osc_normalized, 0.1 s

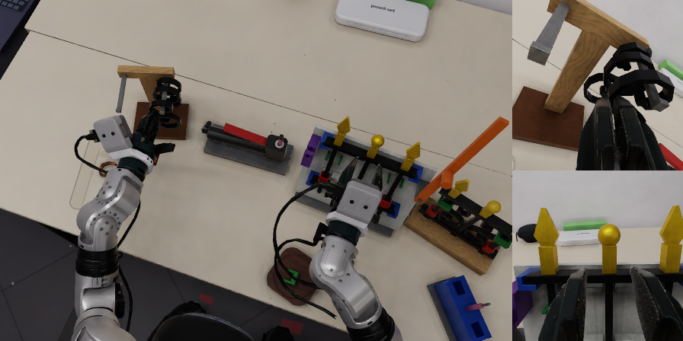R 394 -110 206, 100 -6 -6, -6 -100 0, 33. L 393 270 147, 96 15 -22, 24 -83 50, 3. Camera 75 -34 922, 34 12 -93, 32 -95 0

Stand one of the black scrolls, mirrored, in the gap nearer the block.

[-0.043, 0.055, -0.024, -0.068, -0.075, 0.126, 0.16, -0.009, -0.007, 0.001, 0.000, 0.000, 0.000, 1.00]
